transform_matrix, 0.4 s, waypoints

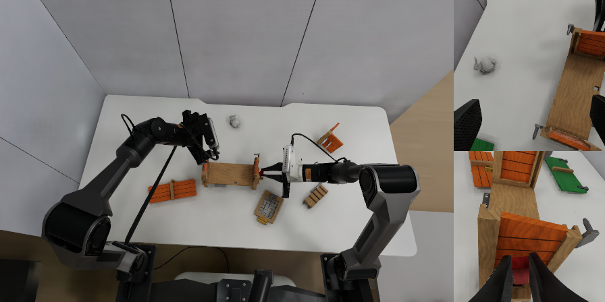R 288 -88 105, 12 90 -41, 97 -3 23, 13. L 342 95 237, 32 -57 -76, -93 -34 -14, 92. Camera -32 36 968, 42 1 -91, 4 -100 1
right matrix: -0.198 0.972 0.125 0.288 0.427 -0.029 0.904 -0.088 0.882 0.232 -0.410 0.105; gripper: 0.013
left matrix: 0.177 -0.929 0.324 0.342 -0.749 -0.341 -0.568 0.095 0.639 -0.142 -0.756 0.237; gripper: 0.092

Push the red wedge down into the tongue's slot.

right matrix: -0.188 0.975 0.119 0.283 0.437 -0.026 0.899 -0.087 0.880 0.221 -0.421 0.098; gripper: 0.000
left matrix: 0.172 -0.934 0.311 0.342 -0.754 -0.329 -0.569 0.095 0.634 -0.137 -0.761 0.237
